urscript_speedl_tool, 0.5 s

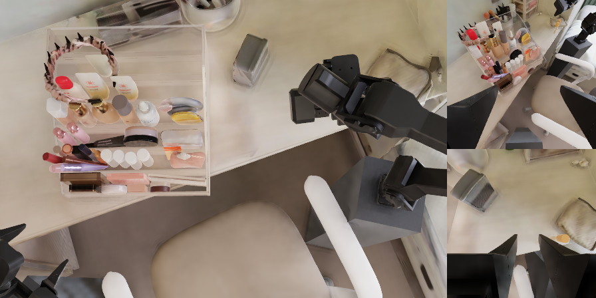R 210 1015 353, -5 87 49, 99 -1 12, 29. L -288 888 54, 47 63 61, 79 0 -61, 86. Camera 1179, 0 97 23, 100 0 0

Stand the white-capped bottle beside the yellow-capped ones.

speedl(in_tool([0.041, -0.365, -0.033, 0.48, 0.18, -0.91]), a=5) # right
rq_move(167) # right
speedl(in_tool([0.000, 0.000, 0.000, 0.00, 0.00, 0.00]), a=5) # left
rq_move(0) # left
